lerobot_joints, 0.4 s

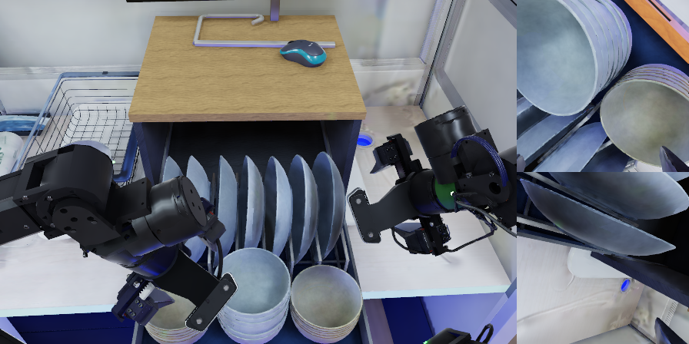R joints 27 46 70 -71 4 -87, 197 -217 231, 59 24 -77, 71 30 64, 87. L joints -82 68 82 -81 -19 59, 97 77 209, 30 -33 -90, -60 67 -44, 86. Camera -255 10 741, 71 -5 -70, -6 -100 1
{"right_j1.pos": 27.3, "right_j2.pos": 46.0, "right_j3.pos": 70.1, "right_j4.pos": -70.8, "right_j5.pos": 4.0, "right_j6.pos": -87.1, "right_grip.pos": 99, "left_j1.pos": -82.2, "left_j2.pos": 68.4, "left_j3.pos": 81.7, "left_j4.pos": -81.1, "left_j5.pos": -18.8, "left_j6.pos": 59.2, "left_grip.pos": 98}

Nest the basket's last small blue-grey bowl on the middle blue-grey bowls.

{"right_j1.pos": 27.3, "right_j2.pos": 46.0, "right_j3.pos": 70.1, "right_j4.pos": -70.8, "right_j5.pos": 4.0, "right_j6.pos": -87.1, "right_grip.pos": 100, "left_j1.pos": -49.6, "left_j2.pos": 51.0, "left_j3.pos": 74.5, "left_j4.pos": -76.5, "left_j5.pos": -13.2, "left_j6.pos": 77.3, "left_grip.pos": 100}
